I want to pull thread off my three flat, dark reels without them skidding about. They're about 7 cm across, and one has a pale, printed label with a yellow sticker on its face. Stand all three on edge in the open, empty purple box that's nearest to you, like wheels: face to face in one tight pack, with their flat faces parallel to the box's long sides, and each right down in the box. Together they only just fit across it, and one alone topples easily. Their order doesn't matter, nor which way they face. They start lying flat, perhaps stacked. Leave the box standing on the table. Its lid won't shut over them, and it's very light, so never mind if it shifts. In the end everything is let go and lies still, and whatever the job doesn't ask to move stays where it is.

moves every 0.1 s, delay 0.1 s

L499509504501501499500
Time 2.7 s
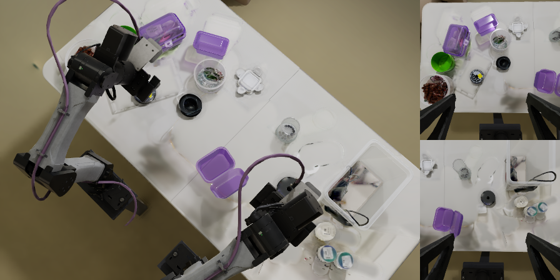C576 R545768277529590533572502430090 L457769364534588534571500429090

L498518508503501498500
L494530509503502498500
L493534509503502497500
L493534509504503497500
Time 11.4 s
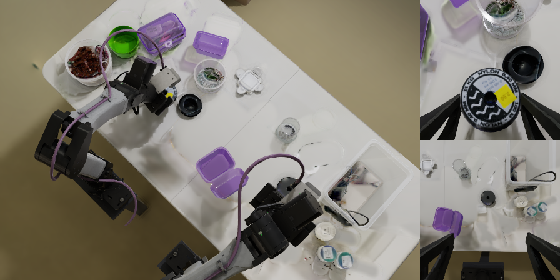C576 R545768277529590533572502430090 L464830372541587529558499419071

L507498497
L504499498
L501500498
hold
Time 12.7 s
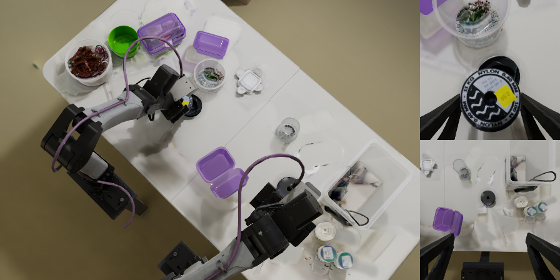C576 R545768277529590533572502430090 L477833366540588526555499416071

L513505505502497498490
L511507504502498498490
L510506503502498498490
L509504503502499498490
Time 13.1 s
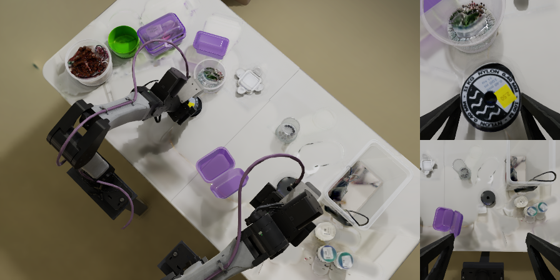C576 R545768277529590533572502430090 L480835366540588526556499417071

L507503502
L504505503
L502506503
L501508502
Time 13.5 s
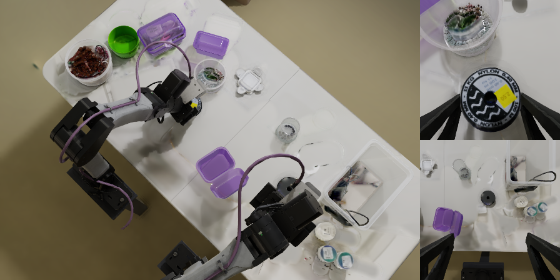C576 R545768277529590533572502430090 L482836366540587527556499417071

L500507501
L499506499
L497506498
L497506498
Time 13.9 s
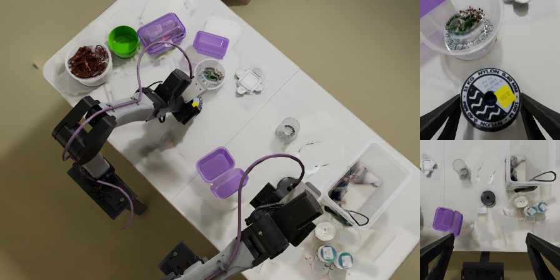C576 R545768277529590533572502430090 L483837367541587528557500418071

L496506497
L496506497
L497505498
L498502499
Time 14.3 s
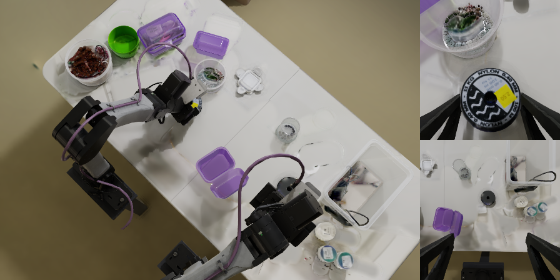C576 R545768277529590533572502430090 L483838366541587528557500418071

hold
L499501500500500501519
L499501499500500501519
L499501499500500501515
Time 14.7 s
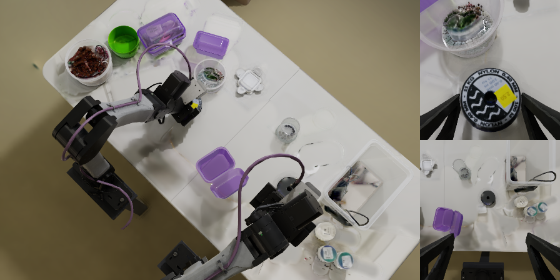C576 R545768277529590533572502430090 L483838366541587528557500418081

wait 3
L498505499
L498508498
L497510498
L498508499
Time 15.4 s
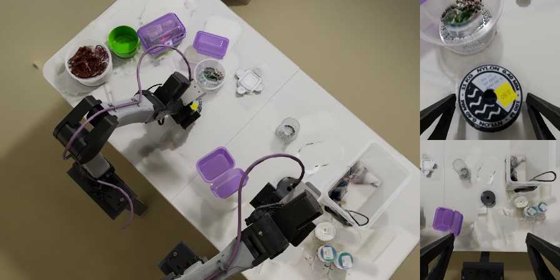C576 R545768277529590533572502430090 L482840366540587528557500418089

L502506502
L505505505
L507505506
L506502505
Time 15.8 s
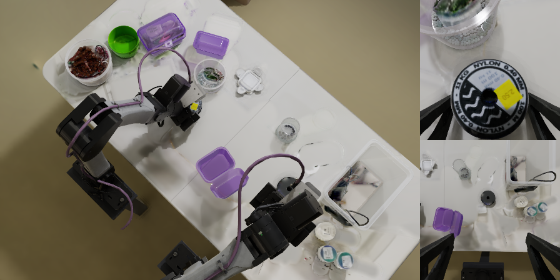C576 R545768277529590533572502430090 L481843365540588527557500418089

L505498505
L505496505
L504496504
L504496504
